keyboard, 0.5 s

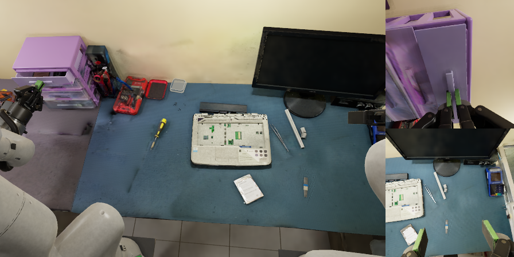R 385 571 320, 5 87 49, 100 -2 -6, 88. L -633 754 618, 29 0 96, 0 -100 0, 7. Camera 983, -6 88 47, 100 7 0

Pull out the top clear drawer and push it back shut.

L> d1 w17 x7
